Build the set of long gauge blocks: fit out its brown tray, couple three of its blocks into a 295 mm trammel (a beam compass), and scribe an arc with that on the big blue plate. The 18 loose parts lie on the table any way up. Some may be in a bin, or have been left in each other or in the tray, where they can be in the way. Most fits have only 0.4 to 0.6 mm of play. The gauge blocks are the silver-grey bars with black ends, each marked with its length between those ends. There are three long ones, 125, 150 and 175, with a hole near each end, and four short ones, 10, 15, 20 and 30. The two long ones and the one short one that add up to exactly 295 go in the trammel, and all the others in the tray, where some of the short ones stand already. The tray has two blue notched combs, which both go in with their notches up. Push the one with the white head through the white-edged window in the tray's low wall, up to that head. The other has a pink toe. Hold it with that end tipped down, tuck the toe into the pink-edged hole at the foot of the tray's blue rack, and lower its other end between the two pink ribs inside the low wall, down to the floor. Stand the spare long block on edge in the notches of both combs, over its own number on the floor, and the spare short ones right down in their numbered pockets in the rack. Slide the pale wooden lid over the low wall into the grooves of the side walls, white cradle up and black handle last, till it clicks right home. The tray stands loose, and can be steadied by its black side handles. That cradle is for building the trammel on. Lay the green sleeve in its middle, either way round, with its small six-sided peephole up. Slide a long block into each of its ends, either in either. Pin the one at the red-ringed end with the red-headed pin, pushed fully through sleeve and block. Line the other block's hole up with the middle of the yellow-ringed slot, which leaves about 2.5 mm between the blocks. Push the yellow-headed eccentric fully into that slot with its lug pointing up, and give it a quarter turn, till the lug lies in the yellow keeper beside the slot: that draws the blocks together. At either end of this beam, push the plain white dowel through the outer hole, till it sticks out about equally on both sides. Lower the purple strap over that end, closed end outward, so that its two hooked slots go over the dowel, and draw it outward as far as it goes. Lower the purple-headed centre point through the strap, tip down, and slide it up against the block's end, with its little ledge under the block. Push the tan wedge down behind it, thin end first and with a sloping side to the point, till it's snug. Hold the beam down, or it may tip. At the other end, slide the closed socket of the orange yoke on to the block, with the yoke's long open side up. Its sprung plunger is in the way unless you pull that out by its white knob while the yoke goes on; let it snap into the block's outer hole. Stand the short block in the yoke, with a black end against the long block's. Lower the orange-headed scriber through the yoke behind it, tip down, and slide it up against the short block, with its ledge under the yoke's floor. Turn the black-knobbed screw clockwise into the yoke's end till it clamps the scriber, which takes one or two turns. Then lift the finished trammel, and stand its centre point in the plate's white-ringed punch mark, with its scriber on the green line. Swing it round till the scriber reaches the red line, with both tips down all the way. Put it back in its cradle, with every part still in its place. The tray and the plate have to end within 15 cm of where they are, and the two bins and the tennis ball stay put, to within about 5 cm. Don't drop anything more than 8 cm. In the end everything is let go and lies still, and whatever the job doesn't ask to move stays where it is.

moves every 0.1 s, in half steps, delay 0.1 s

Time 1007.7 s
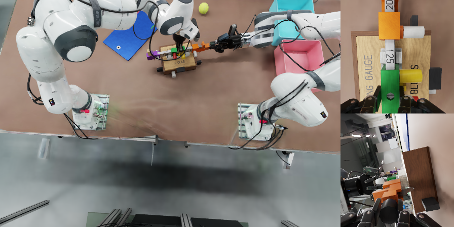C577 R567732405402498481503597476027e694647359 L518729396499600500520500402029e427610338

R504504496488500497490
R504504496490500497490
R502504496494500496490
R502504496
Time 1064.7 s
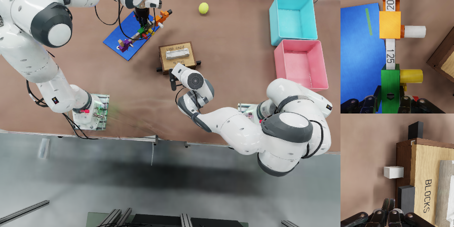C577 R524744365491587549482450585002e591632252 L467723426492600497570503429028e410602341

L588428463503532486490
L594428462503534486490
L600428462503534486490
L592428468503532486490
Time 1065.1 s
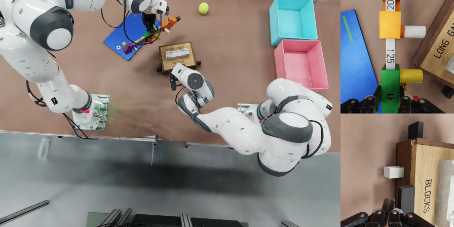C577 R524744365491586549482450585002e591632252 L476723419493600498561502421028e411602340

L598430466503532486490
L604432464503534488490
L596436470503532488490
L602438468503534488490
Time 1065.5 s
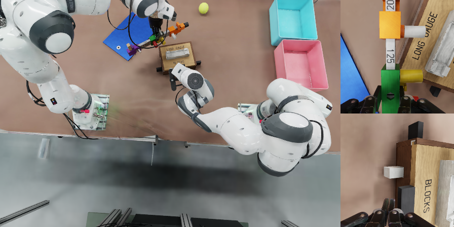C577 R524744365491586549482450585002e591632252 L486722412493600498551502414028e413602338

L608442465501534488490
L599444472501532488490
L604448470501532490490
L606450468501534488490
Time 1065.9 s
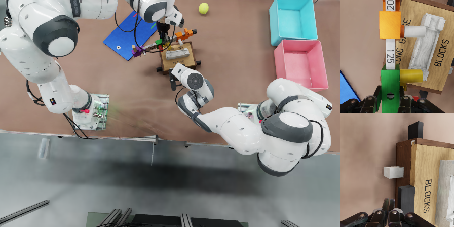C577 R524744365491586549482450585002e591632252 L496722405493600498541501409028e416603337

L601450472501532488490
L597454474501530488490
L587456479501526488490
L579456483501524488490
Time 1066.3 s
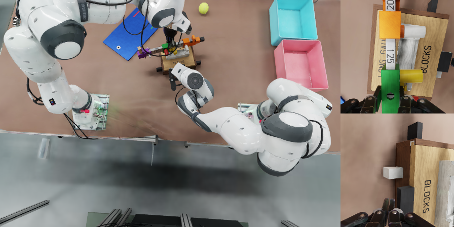C577 R523744365491586549482450585003e591632252 L505724399493600499531501405028e421606337

L571454488501522488490
L562450494501518488490
L556456495501516488490
L552460497501514488490
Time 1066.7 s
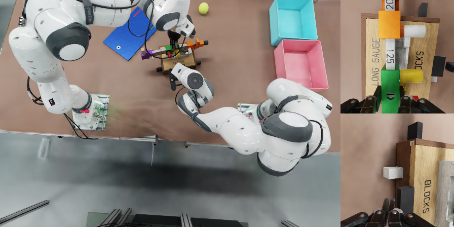C577 R523744365491587549482450585003e591632252 L509725397493600499526501403029e423607337

L550464495499514488490
L550468495499514488490
L552470495499514488490
L554476493499514488490
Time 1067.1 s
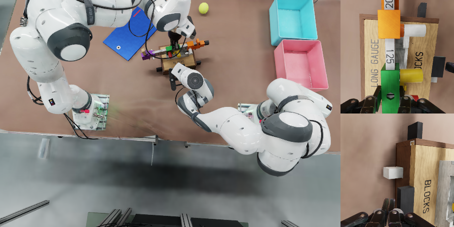C577 R523744365491587549482450585003e591632252 L510726397493600499525501403029e424608337

L554476493499514488490
L554476493499514488490
L554476493499514488490
L552476493499512488490
L552476493499512488490
L548476495499510488490
L536476498499506490490
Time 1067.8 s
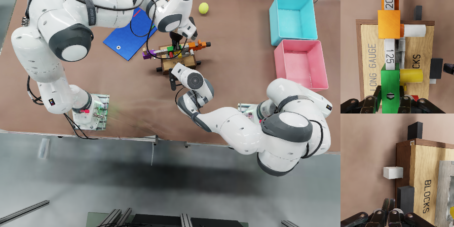C577 R523744365491587549482450585003e591632252 L513726396494600500520501402029e425608337

L520476503500500492490
L504478504498498494490
L494480504
L488484503
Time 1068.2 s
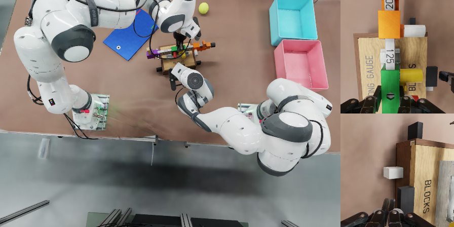C577 R523744365491587549482450585003e591632252 L518725396498600501518501402029e426609338

L486488501
L488490495
L489492491
L489496489
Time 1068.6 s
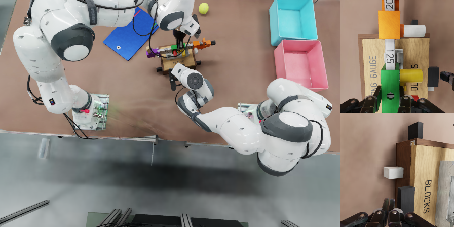C577 R523744365491587549482450585003e591632252 L518723397499600500519500402029e425609338

L489498489
L491502490
L496502492
L500502496
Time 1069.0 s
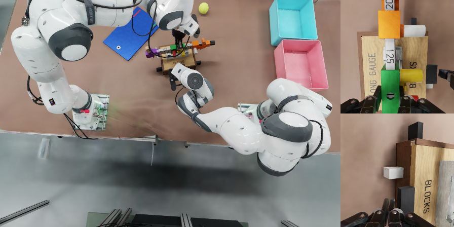C577 R523744365491587549482450585003e591632252 L516723396498600499519500402029e425608338

hold
hold
hold
hold
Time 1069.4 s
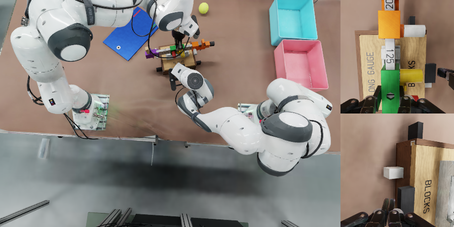C577 R523744365491587549482450585003e591632252 L516723396498600499518500402029e424608337

L502500504
L502500504
L502500504
L502500504
L502500504
L502500504
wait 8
R500498502 L502506500
R498498504 L502510500
R498498506 L502514500
R498498508 L502516500
R499498510 L502520498
R497498510 L500522498
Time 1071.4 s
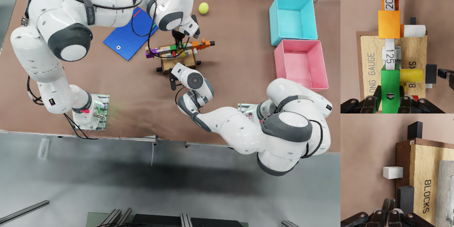C577 R523744365491587549482450585003e591632252 L516723396498600500518500402029e424608337

R497498510 L500524498
R497496510 L500524498
R496498508 L500522498
R496498506 L500522498
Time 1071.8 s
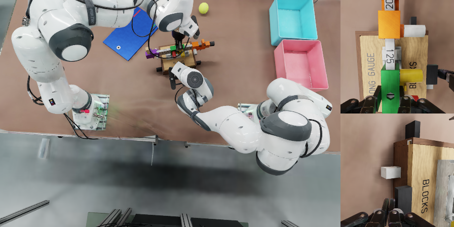C577 R523744366491587549483450585003e590632253 L516724396498600500518500402029e425608338

R496498506 L500522498
R496498506 L500522498
R496498506 L500522498
R496498506 L500522496
